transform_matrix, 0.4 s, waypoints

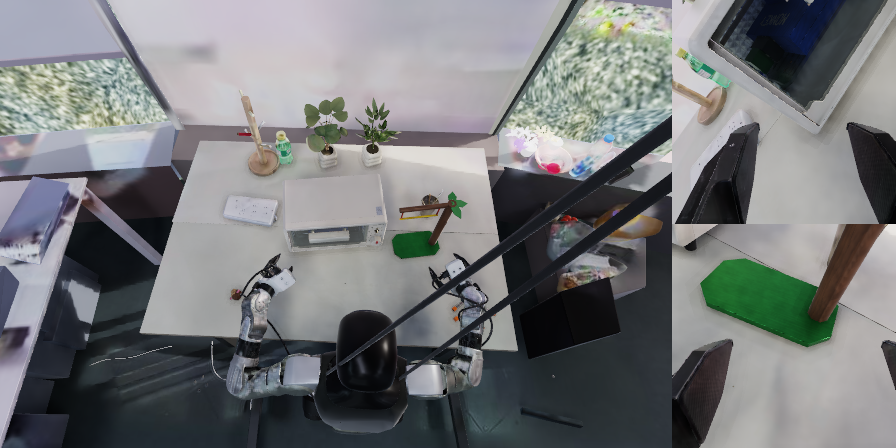R 357 -256 76, 85 36 -39, 46 -86 21, 82. L 315 229 129, 89 -29 -35, -45 -61 -65, 47. Camera -84 47 1137, 47 3 -88, 5 -100 -1
right matrix: 0.258 0.464 0.848 0.357 0.357 -0.861 0.362 -0.256 0.898 0.210 -0.387 0.076; gripper: 0.082
left matrix: 0.028 -0.452 0.891 0.315 -0.739 -0.610 -0.286 0.229 0.673 -0.651 -0.351 0.129; gripper: 0.047

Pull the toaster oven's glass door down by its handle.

left matrix: -0.278 -0.357 0.892 0.324 -0.919 -0.171 -0.355 0.162 0.279 -0.919 -0.280 0.160; gripper: 0.046
